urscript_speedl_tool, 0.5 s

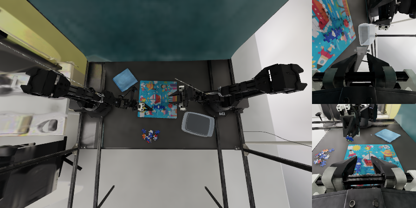R 80 664 165, -96 27 0, -1 -1 100, 34. L -52 677 101, 92 36 -12, 34 -93 -17, 24. Camera 807, -2 98 20, 100 2 0

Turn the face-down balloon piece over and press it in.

speedl(in_tool([0.024, -0.004, 0.104, 0.02, 0.37, 0.01]), a=5) # right
rq_move(112) # right
speedl(in_tool([0.096, 0.028, 0.027, -0.58, 0.24, -0.26]), a=5) # left
rq_move(187) # left
